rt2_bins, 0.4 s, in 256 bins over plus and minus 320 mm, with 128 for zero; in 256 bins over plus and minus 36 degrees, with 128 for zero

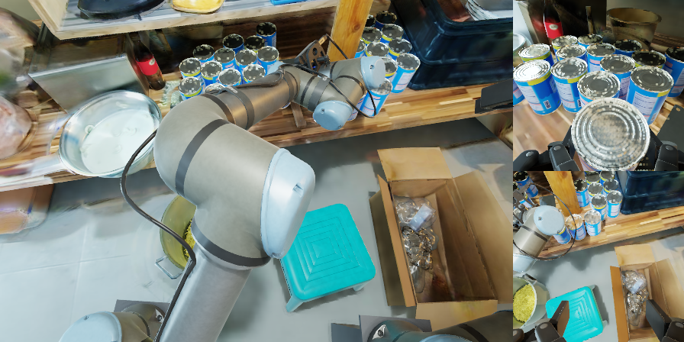R 376 -359 415, 45 1 -89, -2 -100 -2, 87. L 723 -14 118, 47 69 -55, 82 -57 -1, 74. Camera 80 -4 763, 45 6 -89, 6 -100 -4

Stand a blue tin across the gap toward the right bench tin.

0 128 128 128 128 128 128 0 128 128 128 128 128 128 102
